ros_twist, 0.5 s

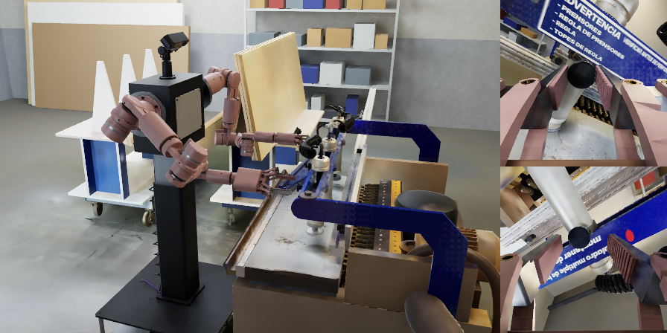R 546 -272 189, 100 6 0, -5 86 50, 54. L 535 256 185, 100 5 0, 4 -87 50, 32. Camera 933 -1742 806, -32 88 -34, 94 34 0

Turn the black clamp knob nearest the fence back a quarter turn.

right_twist: {linear: {x: -0.042, y: 0.227, z: 0.001}, angular: {x: 0.00, y: 0.01, z: 0.00}}
right_gripper: {position: 0.056}
left_twist: {linear: {x: 0.000, y: 0.000, z: 0.000}, angular: {x: 0.00, y: 0.00, z: 0.00}}
left_gripper: {position: 0.022}
